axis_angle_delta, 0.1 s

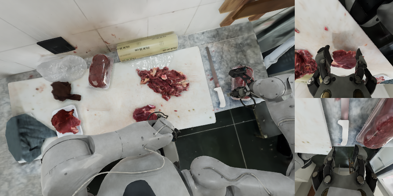R 264 -577 107, 0 0 -100, 0 -100 0, 55. L 201 -122 38, 1 -2 -100, -62 78 -2, 76. Camera 311 -92 782, 7 -2 -100, -25 -97 0

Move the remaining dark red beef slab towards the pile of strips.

right position: 0.0 0.0 0.0; rotation: 0.32 0.40 0.86 0.1; gripper: 5.6
left position: -0.2 -0.8 -0.5; rotation: -0.57 0.80 -0.19 0.5; gripper: 3.9
